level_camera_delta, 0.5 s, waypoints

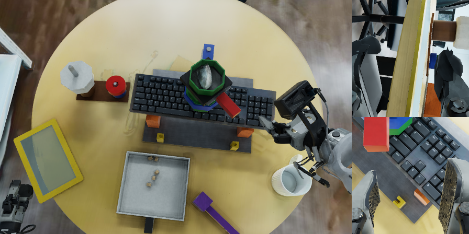R 215 604 211, -50 58 64, 79 0 62, 49. L -494 916 74, -2 17 98, 0 -98 17, 38. Camera 918, 0 95 31, 100 0 0

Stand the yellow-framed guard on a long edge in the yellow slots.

R500500500500500500501 L527500534500500500499
